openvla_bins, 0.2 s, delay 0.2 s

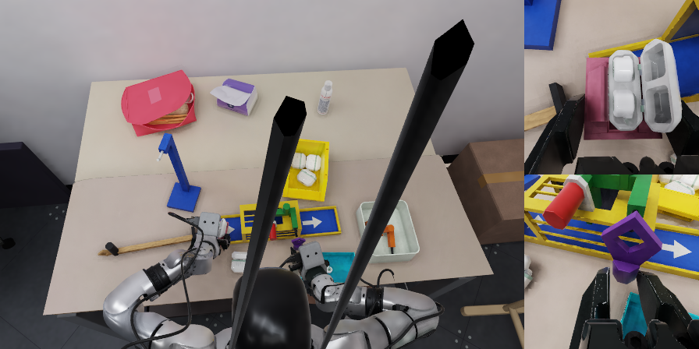R 93 190 967, -30 -44 85, 94 -30 18, 21. L -127 159 1008, 10 -24 97, 99 13 -7, 60. Camera 1004, 1 -49 -87

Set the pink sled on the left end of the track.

128 128 128 128 128 128 23 129 126 132 129 122 117 150
